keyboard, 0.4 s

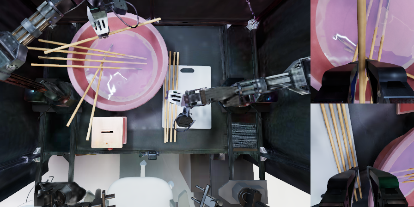R 90 694 88, -36 93 7, -92 -37 14, 14. L -205 630 353, 2 99 -13, 31 -12 -94, 5. Camera 862, 2 100 9, 100 -2 0

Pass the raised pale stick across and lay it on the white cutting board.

R> a22 r75 w11 i3 e3 j14 x1 L> d92 f9 s11 i4 q16 l12 x5
